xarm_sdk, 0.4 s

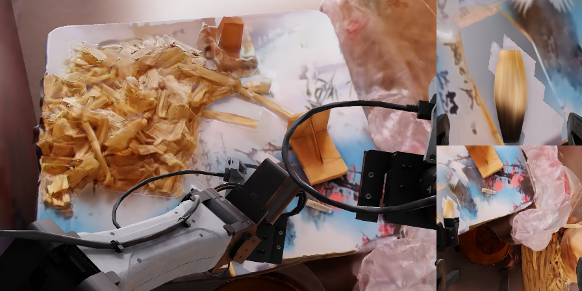R 275 -199 309, 47 2 -88, 0 -100 -2, 98. L 323 -8 50, 44 0 -90, -1 -100 -1, 90. Camera -32 -36 818, 55 9 -83, 16 -99 0
right.set_servo_cartesian([275.1, -199.3, 308.8, -178.7, -28.0, -0.3])
right.set_gripper_position(850)
left.set_servo_cartesian([322.8, -8.3, 50.1, -179.6, -26.4, -0.7])
left.set_gripper_position(776)

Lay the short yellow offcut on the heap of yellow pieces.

left.set_servo_cartesian([336.8, -12.1, 17.1, -179.5, -26.2, -1.2])
left.set_gripper_position(535)
